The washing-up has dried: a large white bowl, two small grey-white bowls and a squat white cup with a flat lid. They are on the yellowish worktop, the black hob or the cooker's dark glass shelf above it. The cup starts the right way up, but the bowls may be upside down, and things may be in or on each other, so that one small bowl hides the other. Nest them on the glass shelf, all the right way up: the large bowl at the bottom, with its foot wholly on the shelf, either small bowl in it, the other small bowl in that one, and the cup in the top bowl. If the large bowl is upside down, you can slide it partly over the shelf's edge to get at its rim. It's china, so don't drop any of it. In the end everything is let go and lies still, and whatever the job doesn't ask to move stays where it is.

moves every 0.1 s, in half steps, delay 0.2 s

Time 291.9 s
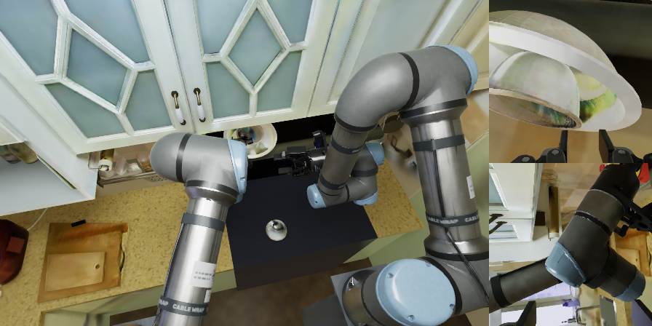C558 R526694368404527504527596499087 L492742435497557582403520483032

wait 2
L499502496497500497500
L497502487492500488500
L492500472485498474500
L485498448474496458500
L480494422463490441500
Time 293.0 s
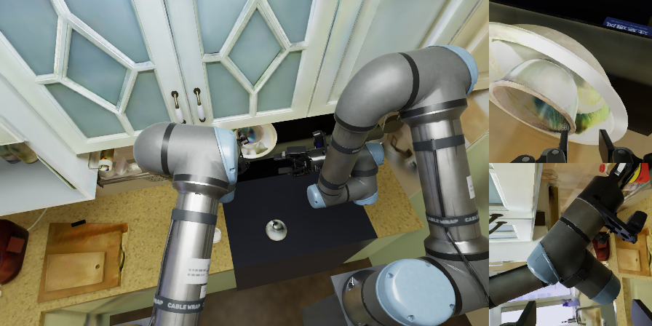C558 R526694368404527504527596499087 L490741425512569571413542474032

L508408260418456378500
L510420308434464406500
L521402298432460406500
L530384294428456405500
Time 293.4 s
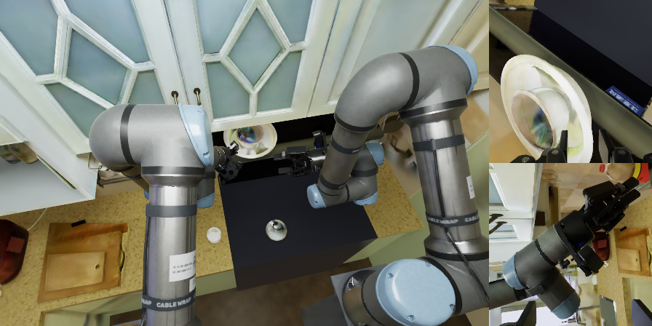C558 R526694368404527504527596499087 L490733400538577552445564446032

L536362281424452398500
L531386327437462419500
L534376331437462419500
L535374344441464424500
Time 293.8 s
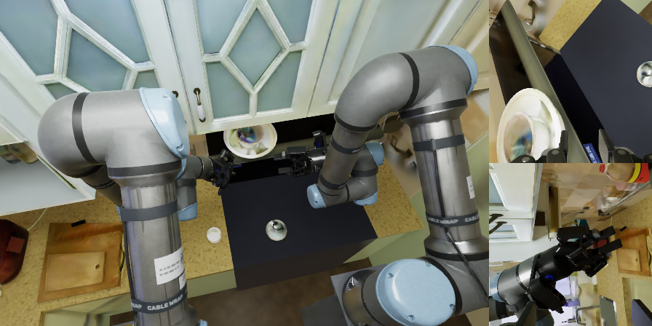C558 R526694368404527504527596499087 L493720376559571539481559421032

L536372352442466426500
L534382370447468433500
L526406399460476449500
L518436434473484466500
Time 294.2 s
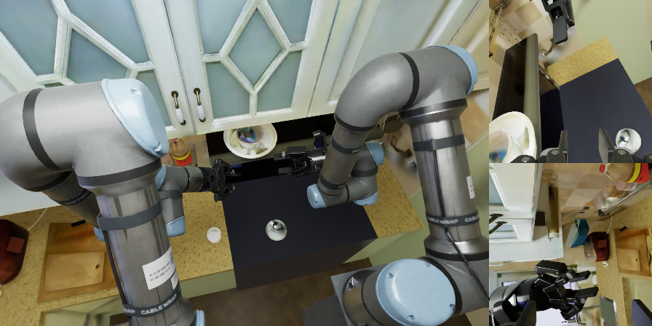C558 R526694368404527504527596499087 L498705358574559533509539409032

L510462461484490480500
L505480478492494490500
L502492490495498495500
L501496494
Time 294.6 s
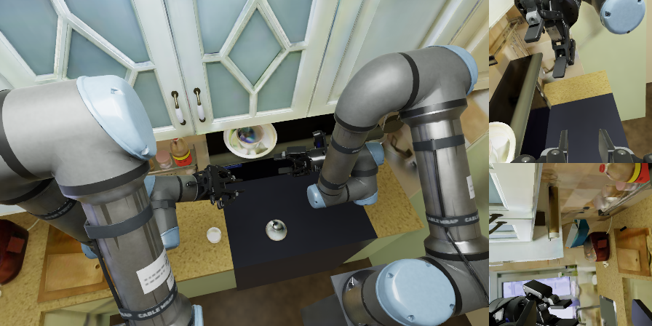C558 R526694368404527504527596499087 L500697350579552532520527406032

hold
hold
R499510506500500498500
R494536519504500493500
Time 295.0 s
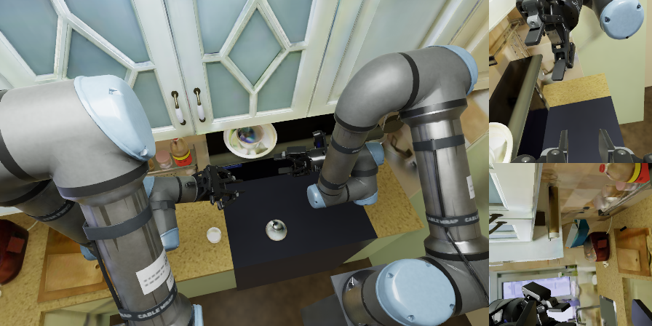C558 R526694368404527504527596499087 L500697350580552531520526406032

R488576538509500486500
R481628561515500477500
R477684581524498466500
R474740595530496455500
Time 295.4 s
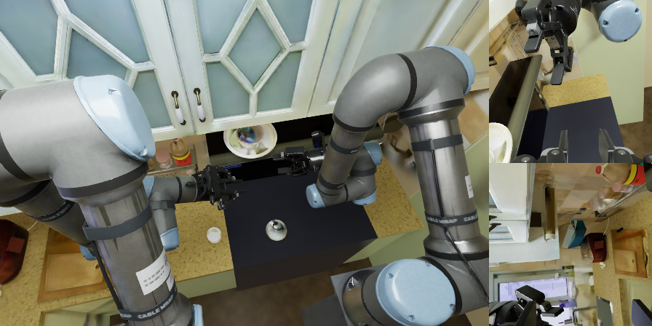C558 R525699371405530504530595501087 L500697350580551531520526406032

R480702575524496462500
R482740576528490453500
R489778571532484445500
R493728554526486454500
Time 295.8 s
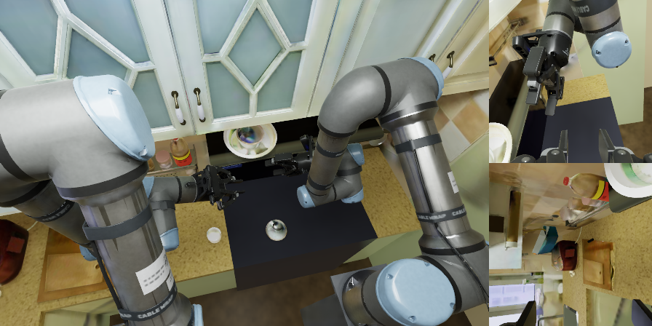C558 R522724381411545507545588511087 L500697350580551531520526406032

R500772549530478445500
R504704531521482458500
R513752525525474448500
R527796516530464437500
